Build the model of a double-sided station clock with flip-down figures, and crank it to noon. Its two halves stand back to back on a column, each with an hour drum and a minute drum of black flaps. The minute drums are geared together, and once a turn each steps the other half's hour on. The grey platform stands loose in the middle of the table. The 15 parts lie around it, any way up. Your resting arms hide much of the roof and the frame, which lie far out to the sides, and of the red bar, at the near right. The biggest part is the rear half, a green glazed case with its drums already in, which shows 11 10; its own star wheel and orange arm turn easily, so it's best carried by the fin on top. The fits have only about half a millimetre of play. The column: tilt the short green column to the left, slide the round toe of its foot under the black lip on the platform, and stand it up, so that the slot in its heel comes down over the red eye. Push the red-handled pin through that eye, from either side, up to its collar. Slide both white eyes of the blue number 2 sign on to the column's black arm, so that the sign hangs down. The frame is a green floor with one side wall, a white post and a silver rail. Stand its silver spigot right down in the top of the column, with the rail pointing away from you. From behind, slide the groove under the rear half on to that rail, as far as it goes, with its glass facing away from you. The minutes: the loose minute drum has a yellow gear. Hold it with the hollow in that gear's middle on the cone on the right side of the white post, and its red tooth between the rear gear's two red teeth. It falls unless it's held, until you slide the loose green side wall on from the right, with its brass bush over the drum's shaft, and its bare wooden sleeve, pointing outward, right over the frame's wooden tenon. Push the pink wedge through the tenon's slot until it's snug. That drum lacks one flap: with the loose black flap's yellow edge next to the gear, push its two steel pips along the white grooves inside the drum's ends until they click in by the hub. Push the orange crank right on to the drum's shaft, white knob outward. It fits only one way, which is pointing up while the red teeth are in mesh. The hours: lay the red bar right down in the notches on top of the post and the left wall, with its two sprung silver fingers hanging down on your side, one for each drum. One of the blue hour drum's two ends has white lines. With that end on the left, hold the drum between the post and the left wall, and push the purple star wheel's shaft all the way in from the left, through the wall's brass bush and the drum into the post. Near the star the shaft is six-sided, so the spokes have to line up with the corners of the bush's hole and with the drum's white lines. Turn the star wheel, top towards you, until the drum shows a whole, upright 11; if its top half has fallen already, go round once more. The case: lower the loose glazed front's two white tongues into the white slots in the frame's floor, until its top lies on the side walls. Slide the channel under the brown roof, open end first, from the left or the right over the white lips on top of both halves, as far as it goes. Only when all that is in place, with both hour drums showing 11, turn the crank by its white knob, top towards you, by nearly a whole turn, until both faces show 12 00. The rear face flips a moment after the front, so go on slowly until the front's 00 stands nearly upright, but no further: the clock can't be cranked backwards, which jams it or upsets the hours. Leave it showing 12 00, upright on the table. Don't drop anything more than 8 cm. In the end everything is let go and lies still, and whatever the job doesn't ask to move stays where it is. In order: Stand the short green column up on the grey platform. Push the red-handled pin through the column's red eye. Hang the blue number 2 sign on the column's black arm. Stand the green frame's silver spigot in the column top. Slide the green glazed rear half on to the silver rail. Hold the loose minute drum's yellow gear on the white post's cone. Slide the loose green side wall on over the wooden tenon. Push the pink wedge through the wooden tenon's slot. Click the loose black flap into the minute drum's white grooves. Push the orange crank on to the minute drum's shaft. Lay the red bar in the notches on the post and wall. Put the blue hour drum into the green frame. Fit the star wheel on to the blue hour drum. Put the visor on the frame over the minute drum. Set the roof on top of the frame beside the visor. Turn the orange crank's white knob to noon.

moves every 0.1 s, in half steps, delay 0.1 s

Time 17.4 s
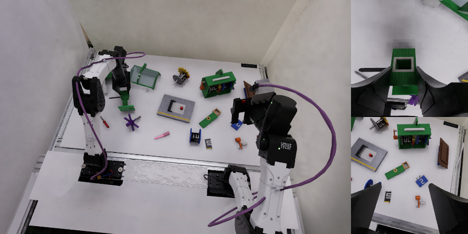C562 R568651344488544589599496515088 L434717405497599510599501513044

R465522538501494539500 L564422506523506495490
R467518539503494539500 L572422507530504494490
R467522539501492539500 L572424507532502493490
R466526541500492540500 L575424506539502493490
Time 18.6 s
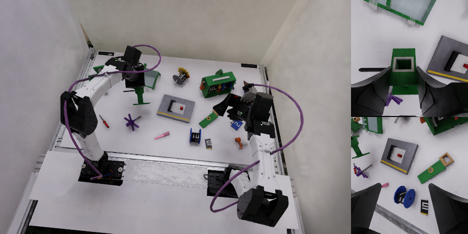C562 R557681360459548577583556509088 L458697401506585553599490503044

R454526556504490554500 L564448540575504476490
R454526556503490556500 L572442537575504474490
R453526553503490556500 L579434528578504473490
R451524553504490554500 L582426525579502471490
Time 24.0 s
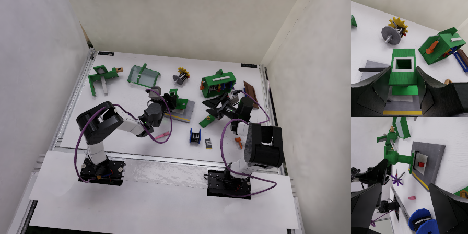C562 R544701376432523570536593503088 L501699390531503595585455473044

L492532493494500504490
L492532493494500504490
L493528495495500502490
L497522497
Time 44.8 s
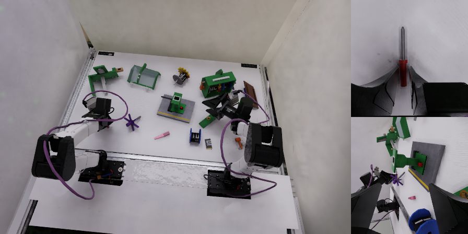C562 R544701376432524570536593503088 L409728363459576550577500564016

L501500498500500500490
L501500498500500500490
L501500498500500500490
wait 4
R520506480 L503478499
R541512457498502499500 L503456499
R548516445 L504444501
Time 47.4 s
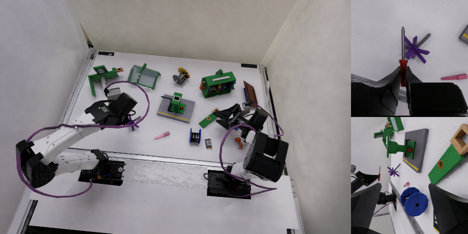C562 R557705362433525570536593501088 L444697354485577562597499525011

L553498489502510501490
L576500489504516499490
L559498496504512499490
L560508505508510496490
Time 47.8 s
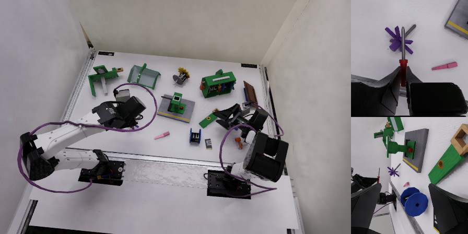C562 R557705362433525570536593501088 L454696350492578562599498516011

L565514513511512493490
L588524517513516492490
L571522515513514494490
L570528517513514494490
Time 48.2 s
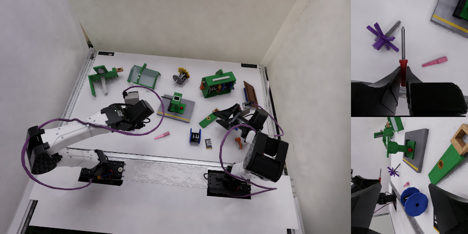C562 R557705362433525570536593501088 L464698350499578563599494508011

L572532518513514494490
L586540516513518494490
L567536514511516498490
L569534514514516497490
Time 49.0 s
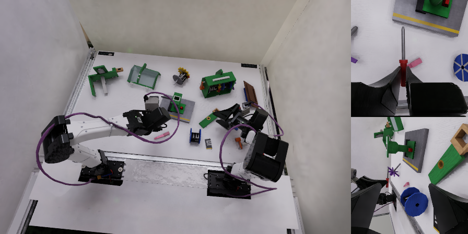C562 R557705362433525570536593501088 L485707352515573567599487493011

L572528530512520502490
L586536533510522508490
L573524528509520505490
L577514534509520505490
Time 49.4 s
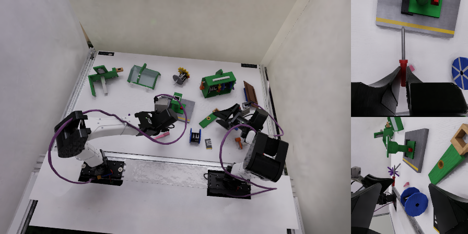C562 R557705362433525570536593501088 L493713355517572567599491485011

L573510535509520505490
L575514540507520509490
L564520536505518510490
L547518530503514510490
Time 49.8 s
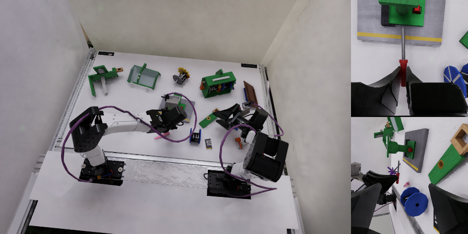C562 R557705362433525570536593501088 L503715360519571568597495478011

L534518525504510506490
L524520521503508503490
L517524519504506501490
L517522519502506501490
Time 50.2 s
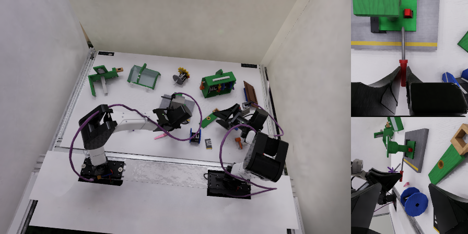C562 R557705362433525570536593501088 L507718362519571567597499474011

L517520519
L515522516
L517522517
L516520514
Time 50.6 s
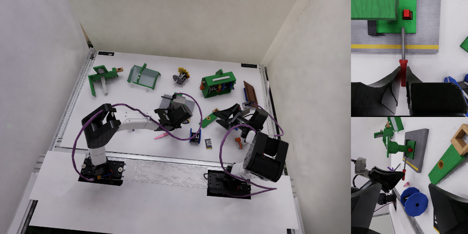C562 R557705362433525570536593501088 L508721364519571567596499473011

L513514511
L511510510
L512506509
L509506510
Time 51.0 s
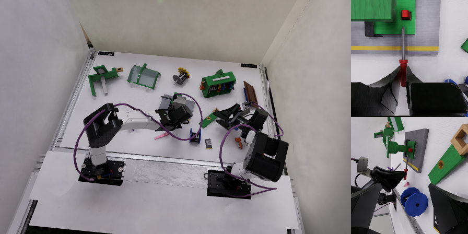C562 R557705362433525570536593501088 L508722364519571567596499473011

L509508510
L508506507
L507504505
L506500502
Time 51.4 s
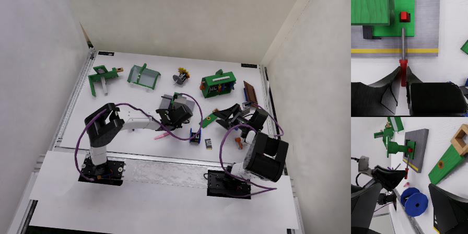C562 R557705363434525570536593501088 L509723365520571567596499472011

L504498501
hold
hold
hold
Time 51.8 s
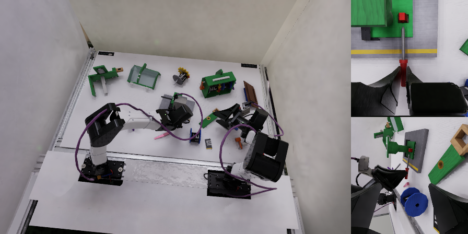C562 R557705363434525570536593501088 L510723365521571568596499472011

hold
L499500502
L501502504501500503490
L500504506
L501506509
L498506510
L500504511
L501500509
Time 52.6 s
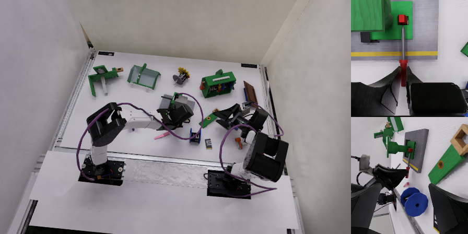C562 R557705363434525570536593501088 L510724366520571568596500472011

L501500504
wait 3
L501500503
L500500506
L501500509
L502500511
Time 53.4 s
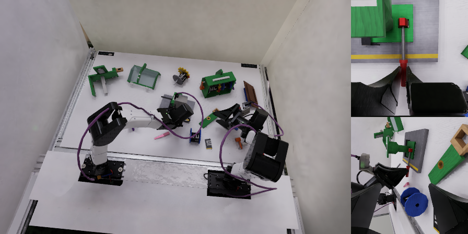C562 R557705363434525570536593501088 L510724368520571568596500472011

L504500508
L502498505
hold
hold
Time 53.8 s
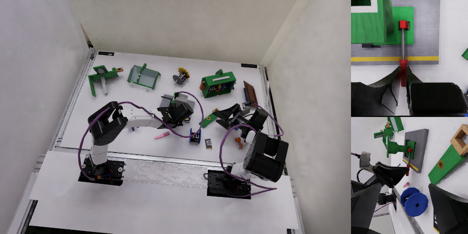C562 R557705363434525570536593501088 L510724369520571568596500471011

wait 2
L504498508
L504498512
L507498517
L506496519503498499490
L506496519
L504496518
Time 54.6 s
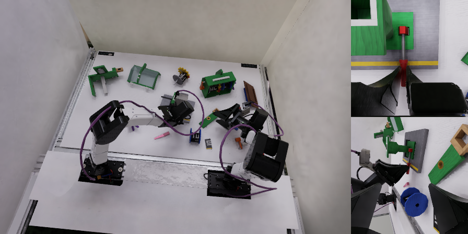C562 R557705363434525570536593501088 L511724371520571568596500472011

L506496519
L505496521
L505494521
L505494521
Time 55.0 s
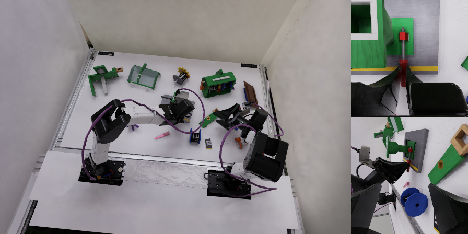C562 R557705363434525570536593501088 L512724373520571568596500472011

L503494514
L503494510
L501494504
L501494504
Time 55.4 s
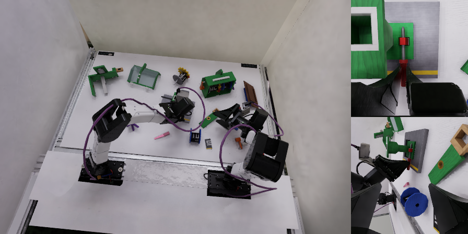C562 R557705363434525570536593501088 L512724375520571568596500472011

L501494504
L500494506
L501494504
L501494504
L501494504
L501496504
L501496504
L501496504
L501496504
L501496504
L501496504
L501496504
L501496504
L501496504
L501496504
L501496504
L501496504
L501496504
L501496504
L501496504
L501496504
R513500498490510503500 L501498503
R528502499479522505500 L500500500
R539504497468532507500
R548506496459538508500
R550510497454540511500
R551510499454540511500
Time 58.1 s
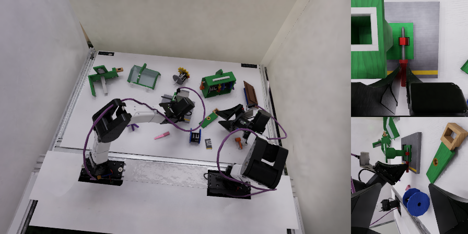C562 R561705362442532575534593486088 L512724375520571568596500472011

R553510500454542511500 L500500500500500500517
R552510497453542513500 L499500502500500500517
R553508496453542513500 L500500500500500500516
R553506496454542511500 L496510488494504504500
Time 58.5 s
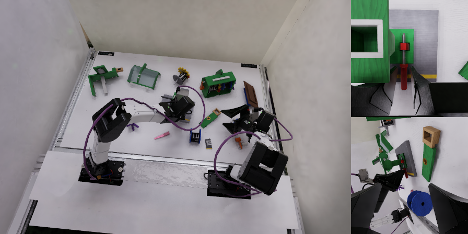C562 R568706362455545577525589463088 L513722377520568570596499473026

R553506494454542511500 L491500467494504506500
R551506493454542511500 L485484452494504506500
R552508491454544511500 L479470439494504506500
R550510490454544511500 L477456428494504504500
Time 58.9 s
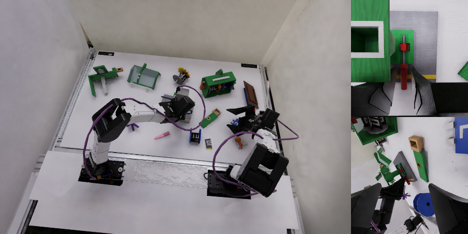C562 R575707362466559574514581442088 L513721377520568571596499473027

R548514490454544511500 L474470437492502505500
R546516489454544511500 L473494450491502507500
R540520489455542512500 L455496467482504504500
R536524488457540512500 L437484473475506498500
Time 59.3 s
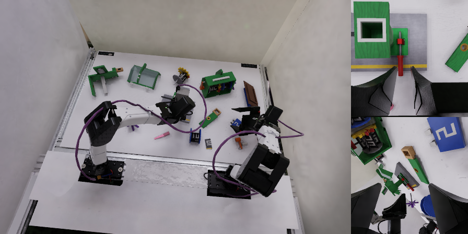C562 R581707362478571567500569428088 L513713372523565572596497472027

R530524487460536511500 L429462479472510490500
R527522489462534510500 L430442481471512481500
R527520491465532509500 L439442474469518480500
R524520492465530509500 L443462463467522484500
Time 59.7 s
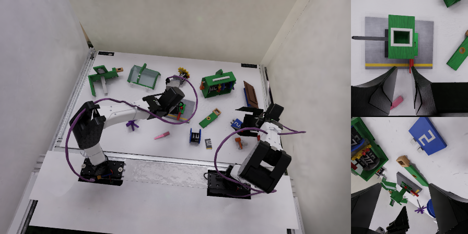C562 R585710361485580558485556419088 L504702376528566570596486475027

R522520491465530509500 L445472459462526486500
R520520490465530509500 L445476457462528486500
R519520490465530509500 L448474456460528486500
R519520488465530509500 L452462455462528482500
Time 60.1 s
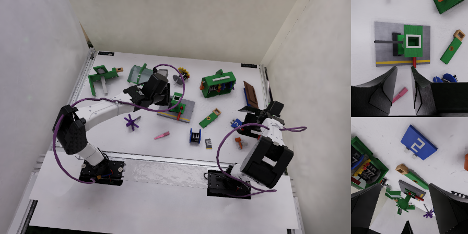C562 R588712361489587549473545415088 L495692378538567563592473473027

R519522488465532509500 L459450455463528478500
R519520488465530509500 L464442457466528475500
R518520485465532509500 L464438457467530473500
R518520485463532508500 L463438455465530473500
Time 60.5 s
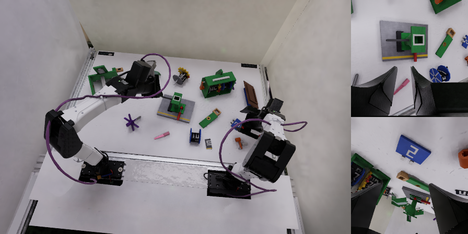C562 R591714361492592539461533414088 L486683381547568556588462473027

R516520485463530508500 L466440454465530473500
R516520485466528507500 L471444449467530473500
R512518483468524506500 L482454445468530476500
R511516481473522505500 L491464442470530478500
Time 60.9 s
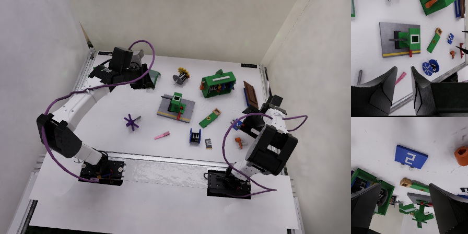C562 R593716361493596529450522416088 L478672383557566549582450473027

R509514482475518506500 L497474444471528481500
R506512483477516505500 L499484449472526484500
R506510483479514505500 L502494452473522486500
R504508482482512504500 L505500457475520487500
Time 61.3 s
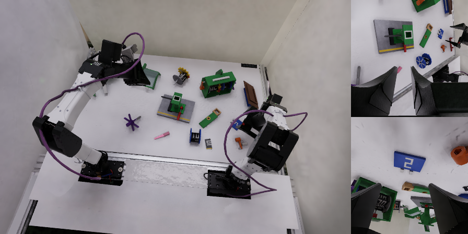C562 R595718360494597522444515419088 L474664382564563544577443471027

R504508484482510502500 L509504458476520489500
R508512484477514505500 L512506460478518490500
R512514485473518505500 L515508463480518491500
R514518484468524507500 L516512461479516493500
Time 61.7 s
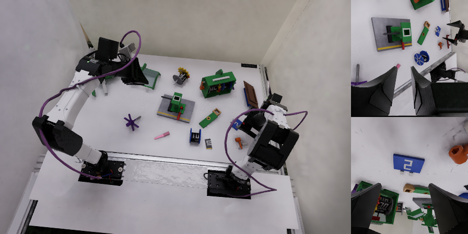C562 R595718360494598519440511421088 L473663381566563541575441470027

R509516480470520506500 L515512463481516493500
R504512478475516504500 L515512465481514493500
R500508477480510503500 L515510469484512492500
R499504480484506503500 L513504475488510493500
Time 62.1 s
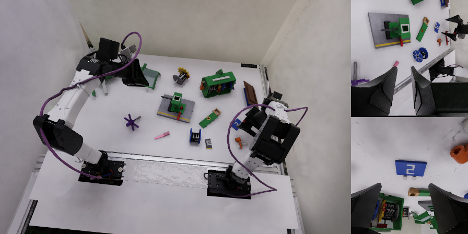C562 R597720361493599512434505425088 L474664379568564536574439471027

R498504482487504502500 L511500483491508495500
R500504483487504502500 L507500488495504496500
R499506485489502502500 L504500495
R498504487491502501500
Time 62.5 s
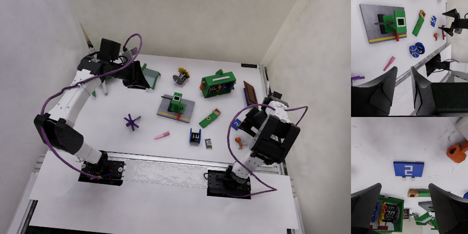C562 R597720360493599509433502426088 L475665377570564531571436472027

R499502491
R499500496
hold
hold
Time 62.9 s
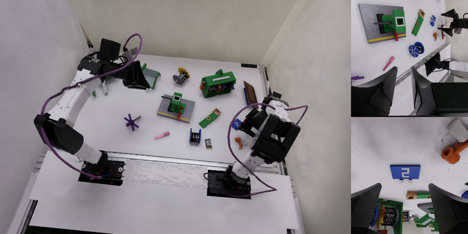C562 R597721358493600505432499426088 L475665376571564530571435471027

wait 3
R499508502
R499520502
R499530502
R498540499
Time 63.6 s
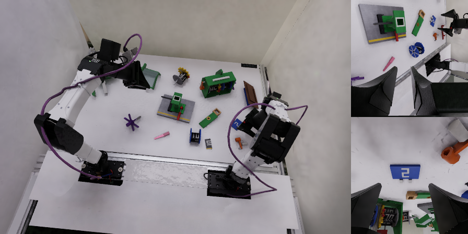C562 R597721358493600506432499426088 L475665377571564530571435471027

R495548496
R496546494
R497540497
R499536497
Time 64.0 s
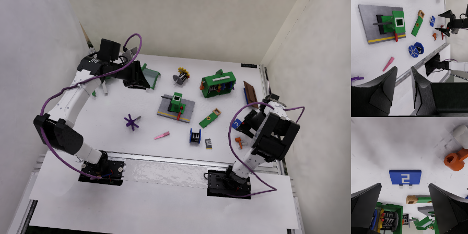C562 R597725358493600505433499426088 L475664376571563531570435471027

R497536497
R495536496
R496534494
R496526494
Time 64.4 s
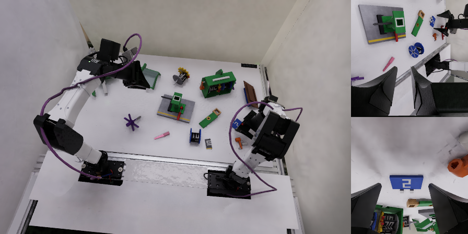C562 R597728359493600506433500426088 L475665376571563531571435471027

R496520492
R496518492
R495518492
R495518490
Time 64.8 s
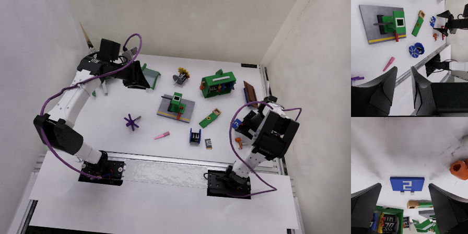C562 R597729359493600506433500426088 L475665377571564531571436471027

R495516492
R498508495
hold
hold
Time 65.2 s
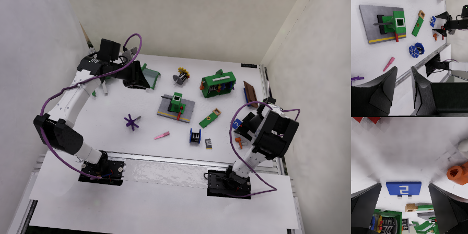C562 R597731358493600505432499426088 L475665377571564531571436471027

hold
hold
R498500499498500499460
R498500499498500499460
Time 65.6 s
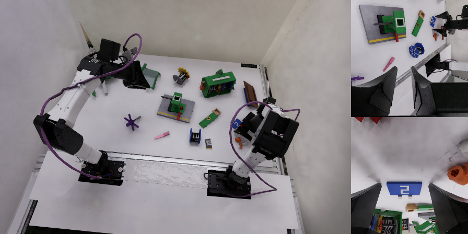C562 R597731358493600505432499426082 L475665377571564531571436471027

R498500499498500499460
R501500498500500500460
R501500498500500500460
R501500498500500500460
